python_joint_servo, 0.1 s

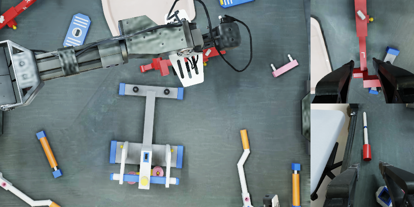R joints 70 16 51 80 -53 -27, -264 -201 30, -9 85 -52, 99 11 0, 31. L joints 15 40 -34 0 77 -1, 138 -62 90, 3 -10 -99, -97 -26 0, 30. Camera 3 6 871, 3 -2 -100, 0 -100 2
right.servo_j([1.222, 0.279, 0.885, 1.396, -0.919, -0.469])
right.gripper.move(0.031)
left.servo_j([0.261, 0.702, -0.587, -0.003, 1.348, -0.024])
left.gripper.move(0.030)

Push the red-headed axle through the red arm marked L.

right.servo_j([1.163, 0.310, 0.854, 1.338, -0.888, -0.454])
right.gripper.move(0.032)
left.servo_j([0.259, 0.744, -0.563, -0.003, 1.318, -0.033])
